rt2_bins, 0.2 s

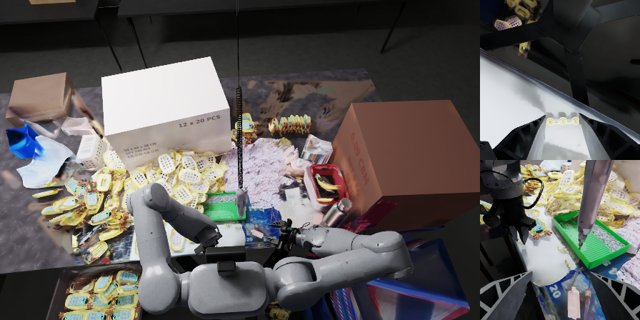R 262 -170 182, 38 78 -50, 90 -44 0, 55. L 248 104 15, 1 0 -100, -56 83 0, 31. Camera -126 -27 1407, 53 -3 -85, -5 -100 0

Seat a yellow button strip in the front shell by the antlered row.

0 128 128 128 128 128 128 83 129 128 128 128 128 128 180
